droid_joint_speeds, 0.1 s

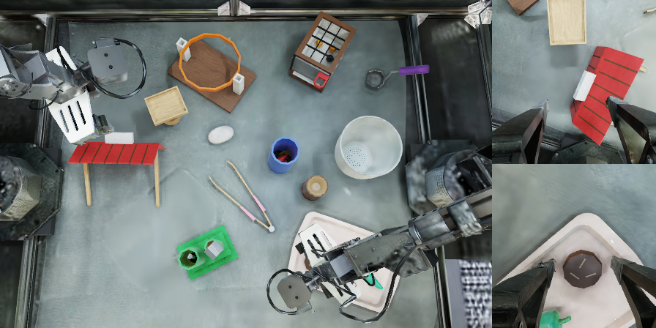R joints 28 7 38 1 33 -2, -159 -159 19, -11 18 -98, 87 50 0, 57. L joints 26 -27 37 0 65 3, 119 238 181, 10 -24 -97, -92 -38 0, 65. Camera -122 -7 845, 21 -2 -98, -1 -100 2

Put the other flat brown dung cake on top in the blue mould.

[0.00, 0.00, 0.01, 0.00, -0.02, 0.00, 0.12, 0.00, 0.00, 0.00, 0.00, 0.00, 0.00, 0.00]
